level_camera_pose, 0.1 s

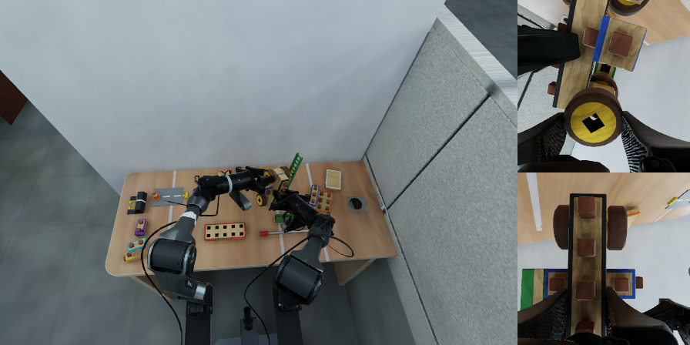R 78 855 486, -54 41 74, -84 -35 -41, 31. L 31 789 516, 84 33 43, -53 37 76, 51. Camera 1026, 0 83 56, 100 0 0
R520714372446541574416465459031 L508697379584533543447537576051

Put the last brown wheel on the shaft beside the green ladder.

R520714372446541574416465459000 L508698380584533542447537576010
